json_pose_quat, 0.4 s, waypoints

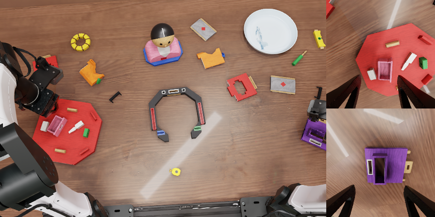R 201 -422 76, 0 -1 -100, 87 -50 1, 68. L 317 381 113, 5 -6 -100, -48 -88 3, 51. Camera 30 52 850, 33 0 -94, -6 -100 -2
{"right": {"position": [0.201, -0.422, 0.076], "rotation": [0.005, 0.865, 0.502, 0.000], "gripper": 0.068}, "left": {"position": [0.317, 0.381, 0.113], "rotation": [0.023, 0.968, -0.247, 0.034], "gripper": 0.051}}

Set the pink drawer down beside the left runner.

{"right": {"rotation": [0.004, 0.864, 0.503, 0.000], "gripper": 0.069}, "left": {"position": [0.306, 0.383, 0.091], "rotation": [0.030, 0.973, -0.229, 0.000], "gripper": 0.052}}
